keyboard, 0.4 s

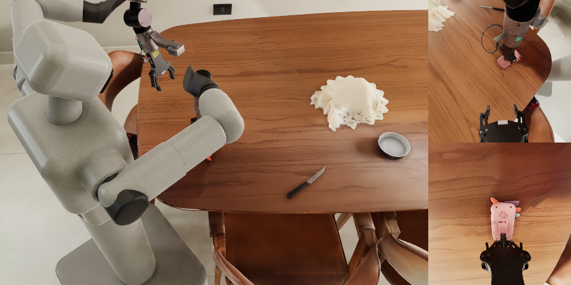R -43 1115 865, -2 100 3, -100 -2 3, 0. L -182 1005 1015, 27 94 -21, -60 0 -80, 70. Camera 1162, 0 81 59, 100 0 0

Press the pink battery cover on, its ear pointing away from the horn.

R> f10 w1
